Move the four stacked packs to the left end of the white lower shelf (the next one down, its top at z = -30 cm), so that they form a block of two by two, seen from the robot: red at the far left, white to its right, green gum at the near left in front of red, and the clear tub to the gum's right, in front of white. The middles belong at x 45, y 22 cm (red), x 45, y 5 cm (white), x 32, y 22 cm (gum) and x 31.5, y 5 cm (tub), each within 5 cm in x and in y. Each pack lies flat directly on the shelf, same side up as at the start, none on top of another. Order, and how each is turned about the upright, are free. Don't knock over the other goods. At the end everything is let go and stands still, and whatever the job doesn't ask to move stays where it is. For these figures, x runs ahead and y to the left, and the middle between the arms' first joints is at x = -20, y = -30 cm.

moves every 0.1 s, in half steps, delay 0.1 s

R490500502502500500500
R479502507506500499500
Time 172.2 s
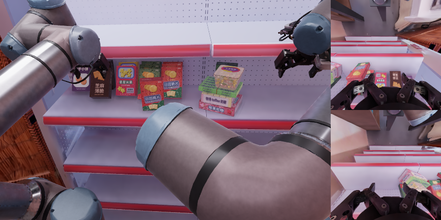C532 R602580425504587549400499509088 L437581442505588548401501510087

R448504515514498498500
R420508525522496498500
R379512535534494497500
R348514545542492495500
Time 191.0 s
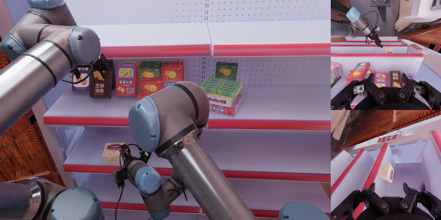C532 R449681444457544579478410539088 L437581442505588548401501510087

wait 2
R503494495500496498500
R508488492501494496500
R523468478501484487500
R537450466503474481500
R557422450507462469500
R575400438511452462500
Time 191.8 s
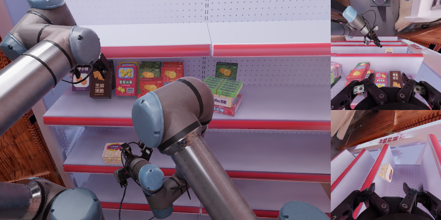C532 R452676441454546576471411536088 L437581442505588548401501510087

R598376430516446457500
R615360423521442453500
R633348429527444454500
R647342436532448455500
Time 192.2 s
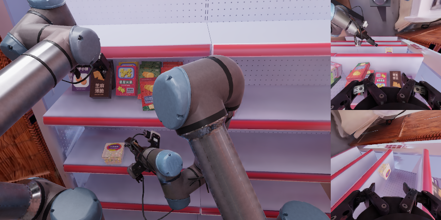C532 R464661434446550568448417521088 L437581442505588548401501510087

R658342449535456458500
R665344460538462461500
R673348472541472465500
R679352483543478466500
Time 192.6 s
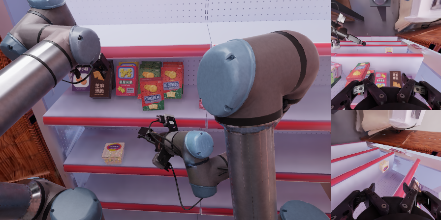C532 R484641429443550565433426498088 L437581442505588548401501510087

R686360494543488468500
R691366505543494468500
R698380515541500467500
R702390525541506465500
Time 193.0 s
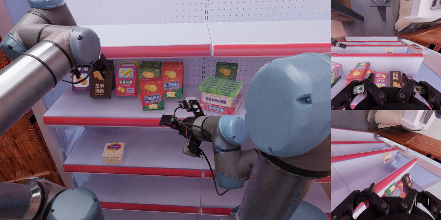C532 R507623429446545571424437482088 L437581442505588548401501510087

R709404535538510463500
R713416543538514461500
R718432552535516460500
R720442560533516461500
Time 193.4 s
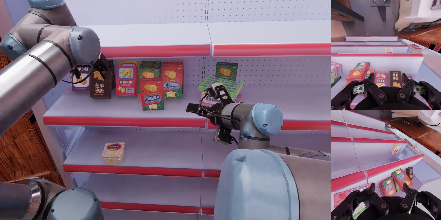C532 R532612434456540580415453476088 L437581442505588548401501510087

R723452565531516459500
R726456570531514459500
R727460572529512460500
R727464572527510460500
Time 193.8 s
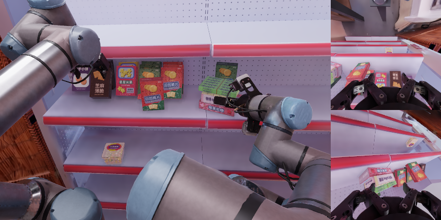C532 R559607442468536587407472477088 L437581442505588548401501510087

R718470570526506463500
R709472566524504463500
R684476558521500468500
R662480552520500472500
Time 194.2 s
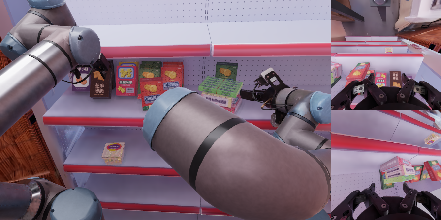C532 R581604449474532591403486478088 L437581442505588548401501510087

R626486540515498478500
R594488530510498483500
R563492519508498490500
R538494511504498493500
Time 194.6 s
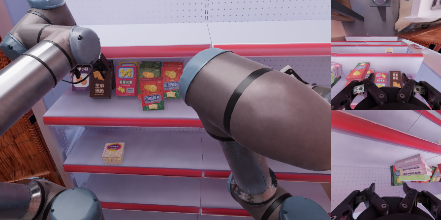C532 R598602455477528593403498477088 L437581442505588548401501510087

R520496507
R511496503
R505496503
R504496501
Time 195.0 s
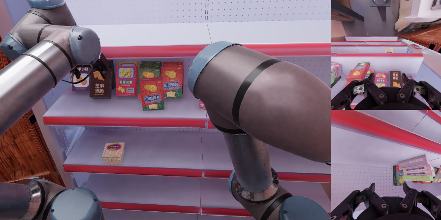C532 R601602455477528593403500476088 L437581442505588548401501510087

R502496501
hold
hold
hold
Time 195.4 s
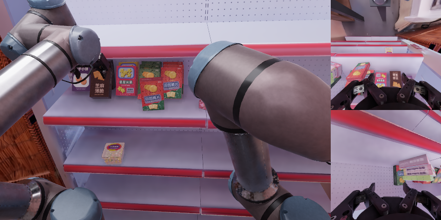C532 R601601456477528593403500476088 L437581442505588548401501510087

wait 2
R495504514
R492506527
R484512560
R479518586
R473520606
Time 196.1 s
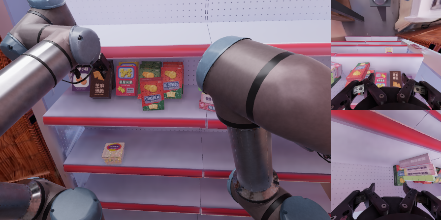C532 R600602460477528593403500476088 L437581442505588548401501510087

R470524617
R468522607
R467520595
R462514568
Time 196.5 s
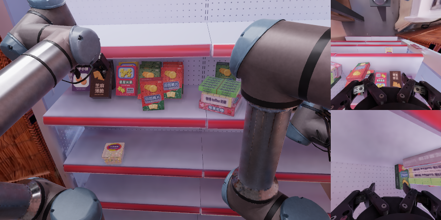C532 R597605473477528593403500476088 L437581442505588548401501510087

R458510544
R453506518
R449502501
R448502489
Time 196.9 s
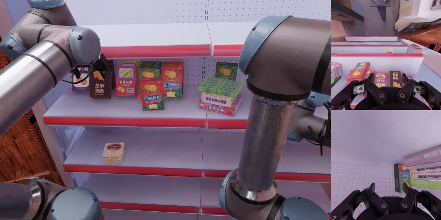C532 R592606478477528593403500476088 L437581442505588548401501510087

R448502480
R448504474
R447504472
R449504470
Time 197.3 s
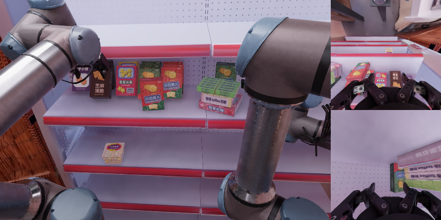C532 R586606476477527593403500476088 L437581442505588548401501510087

R448504468
R451504469
R454502473
R463502476
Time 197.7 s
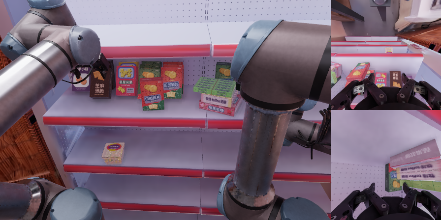C532 R580606473477527593403500476088 L437581442505588548401501510087

R471502483
R484502486
R494502485
R511502472
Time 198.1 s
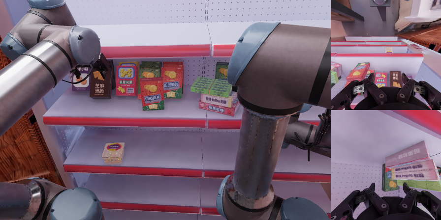C532 R577605471477527593403500476088 L437581442505588548401501510087

R525502459
R531514428494500501500
R532526401492498502500
R512546377484500510491
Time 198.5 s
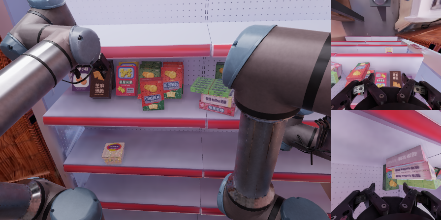C532 R580606465477528593403500476088 L437581442505588548401501510087

R493564359475502517491
R468554366468512529483
R449542375461520541483
R436508397460532552486
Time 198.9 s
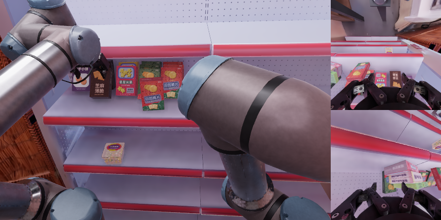C532 R580611449477536590403490479079 L437581442505588548401501510087

R431478416460542560487
R432452435463552565490
R433428447467558566491
R435420455472562567491
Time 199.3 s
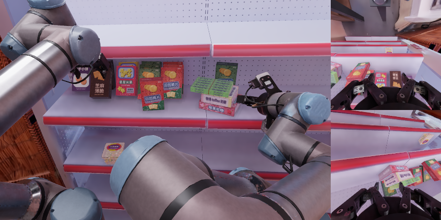C532 R572609441481545587406467496066 L437581442505588548401501510087

R434418459478564568492
R432428462485564570492
R430436462491564570492
R427452465497564571500
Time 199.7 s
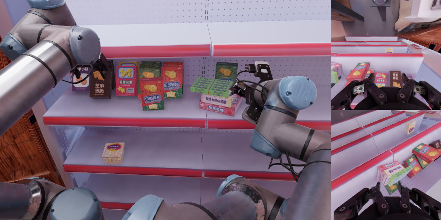C532 R563599435491551586424441527058 L437581442505588548401501510087

R423466466502564572500
R420480471506562573500
R417490474509562574500
R418496480510558572500
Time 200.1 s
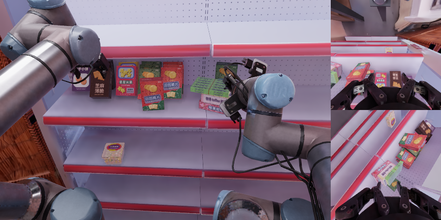C532 R554596431499549587454423544054 L437581442505588548401501510087

R420500485512556569500
R430502491510548562500
R437502495509542553500
R452502498507532542500
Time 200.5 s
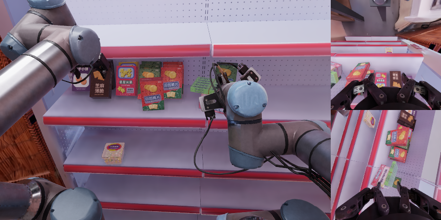C532 R545596430505547588488413547054 L437581442505588548401501510087

R463502499506524531500
R477502500503514520500
R485500500503508512500
R494500500501504506500
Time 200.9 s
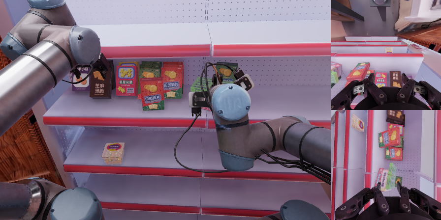C532 R541596430508546588503411546054 L437581442505588548401501510087

hold
hold
hold
hold
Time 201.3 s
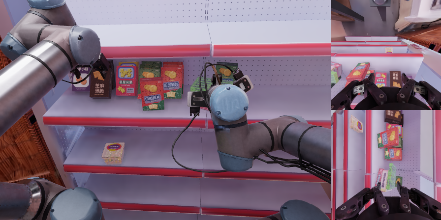C532 R540596430508546589504411546054 L437581442505588548401501510087

R497500503501498496500
R492502508501494489500
R484504517505486478500
R475506523506480467500
R469508531510474458506
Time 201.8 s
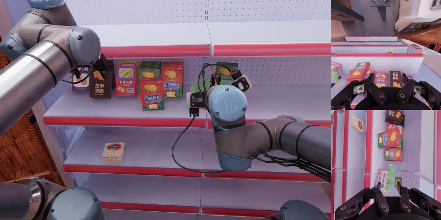C532 R539596431507544589498410544054 L437581442505588548401501510087

R463512534510470452506
R462514537511468446509
R460518537510466444509
R458518538510466444506
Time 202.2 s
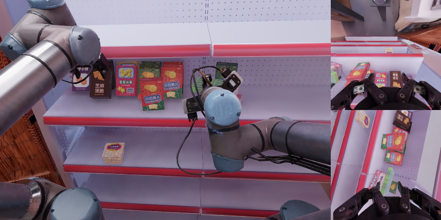C532 R535597435505538592475411538060 L437581442505588548401501510087

R456518538510466442505
R456518538512466441506
R456518538512466441505
R457516540512464443506
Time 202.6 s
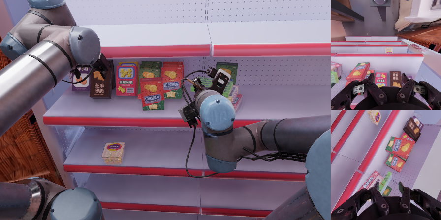C532 R530599440500534594449419529065 L437581442505588548401501510087

R457514540512464443506
R457512540512464443506
R457512542512466443505
R457512542512466443506
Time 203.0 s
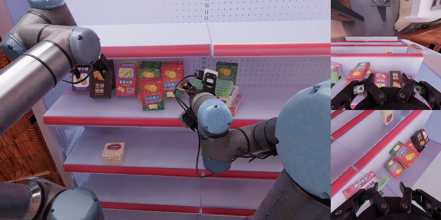C532 R525600444494530595431430518071 L437581442505588548401501510087

R457512542512466441506
R457512542512466441506
R457512540512464441506
R457512540512464443506
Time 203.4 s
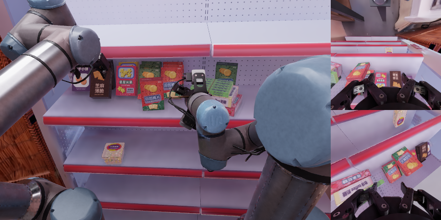C532 R519602450487527595413451502077 L437581442505588548401501510087

R457512540512464443505
R457512542512464443505
R457512542512464443505
R457512542513466445505
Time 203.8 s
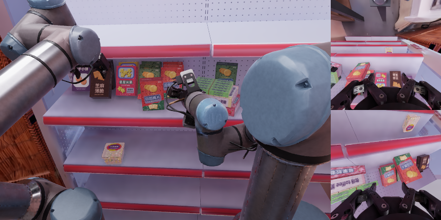C532 R514603454480527594405470488082 L437581442505588548401501510087

R457514542511468448505
R459514541509474456500
R461514543508480465500
R475512539505486478500
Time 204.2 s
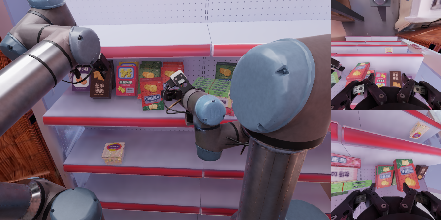C532 R509605460473527592404494473087 L437581442505588548401501510087

R489510538503492487500
R510508531502496493500
R530504527
R542502520
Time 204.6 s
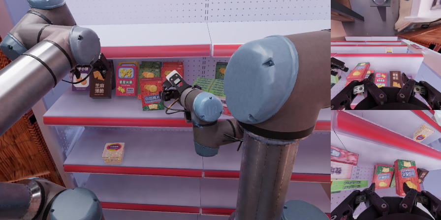C532 R508606464471527592405499470087 L437581442505588548401501510087

R552502518
R555502513
R558504510
R558504508
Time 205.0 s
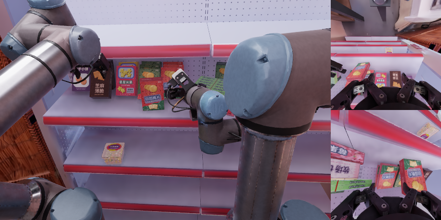C532 R514606466471527592405499470087 L437581442505588548401501510087

R558504508
R558504508
R558504508
R553504507
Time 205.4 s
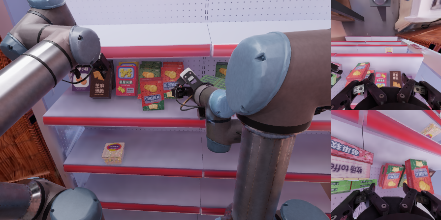C532 R520605468471527592405499470087 L437581442505588548401501510087

R551504507
R542504504
R534506504
R522504498
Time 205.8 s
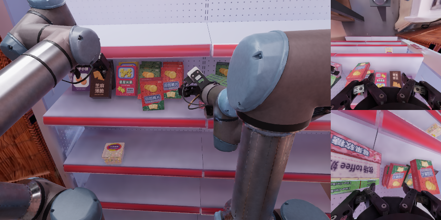C532 R526605469471527592405500470087 L437581442505588548401501510087

R513504493
R506502476
R502498458496500501500
R512488433492500508500
